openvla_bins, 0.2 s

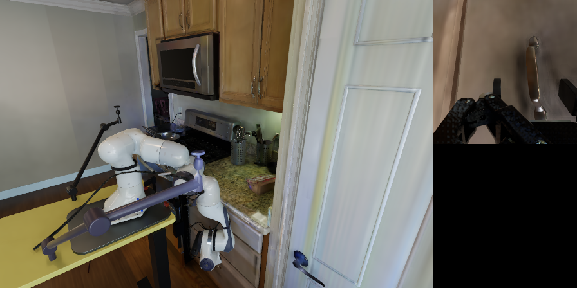R -16 583 1376, 8 1 100, 37 -93 -2, 67. Camera 725, 0 -94 -34

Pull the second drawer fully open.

128 128 128 128 128 128 193
